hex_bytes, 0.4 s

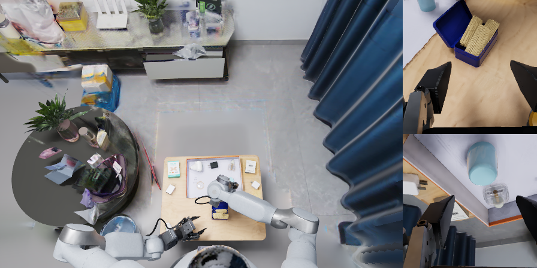R 122 1439 419, 25 87 43, -87 0 50, 64. L -25 1446 202, 73 53 43, 50 0 -87, 63. Camera 1535, -2 90 43, 100 2 0

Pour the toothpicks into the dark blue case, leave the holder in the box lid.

done
